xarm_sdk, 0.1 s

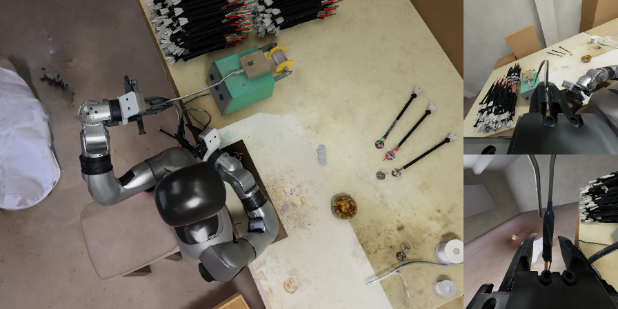R 31 237 134, -47 88 -4, 85 44 -27, 40. L 19 239 331, 95 -9 -30, -19 -93 -32, 4. Camera 14 -166 1153, 11 27 -96, 93 -38 0
right.set_servo_cartesian([31.0, 237.4, 134.3, -98.8, -74.0, 36.6])
right.set_gripper_position(421)
left.set_servo_cartesian([19.4, 239.1, 330.8, -132.5, -64.0, -56.1])
left.set_gripper_position(40)

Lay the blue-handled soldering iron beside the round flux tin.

right.set_servo_cartesian([23.2, 256.5, 127.2, -101.8, -73.9, 39.1])
right.set_gripper_position(414)
left.set_servo_cartesian([19.3, 239.0, 330.9, -132.3, -64.0, -56.2])
left.set_gripper_position(0)
